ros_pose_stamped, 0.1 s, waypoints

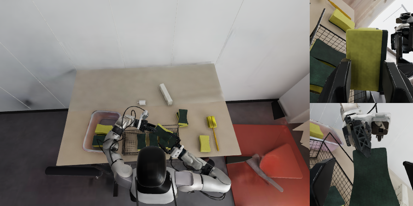R 215 -48 207, 61 79 7, 65 -54 53, 78. L 278 0 184, -19 -95 -23, -74 -1 67, 28. Camera -82 -21 1110, 50 3 -86, 3 -100 -2
right_pose: {position: {x: 0.2145, y: -0.0477, z: 0.2072}, orientation: {x: -0.504, y: -0.460, z: -0.719, w: 0.130}}
right_gripper: {position: 0.0778}
left_pose: {position: {x: 0.2782, y: 0.0003, z: 0.1838}, orientation: {x: 0.687, y: -0.380, z: 0.189, w: 0.590}}
left_gripper: {position: 0.0283}

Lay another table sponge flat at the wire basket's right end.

right_pose: {position: {x: 0.2181, y: -0.0546, z: 0.2044}, orientation: {x: -0.502, y: -0.468, z: -0.720, w: 0.103}}
right_gripper: {position: 0.0791}
left_pose: {position: {x: 0.2780, y: -0.0010, z: 0.1867}, orientation: {x: 0.681, y: -0.380, z: 0.191, w: 0.596}}
left_gripper: {position: 0.0093}
